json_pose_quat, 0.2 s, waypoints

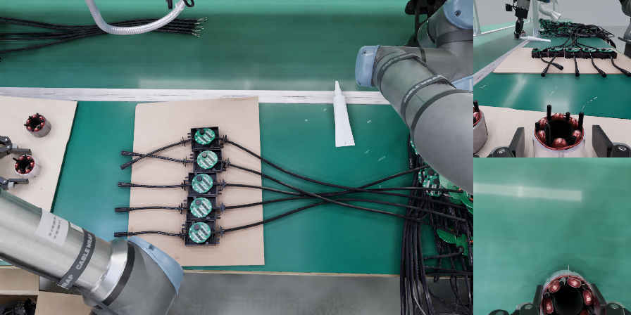R 681 -384 5, 25 2 -97, 9 -100 0, 47. L 392 492 27, 9 -96 -26, -100 -9 0, 68. Camera 78 -7 973, 34 3 -94, 2 -100 -2
{"right": {"position": [0.681, -0.384, 0.005], "rotation": [0.006, -0.991, -0.044, -0.126], "gripper": 0.047}, "left": {"position": [0.392, 0.492, 0.027], "rotation": [0.411, 0.587, -0.534, 0.449], "gripper": 0.068}}

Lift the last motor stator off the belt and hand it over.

{"right": {"position": [0.666, -0.362, 0.059], "rotation": [0.006, -0.991, -0.044, -0.129], "gripper": 0.007}, "left": {"position": [0.394, 0.488, 0.092]}}
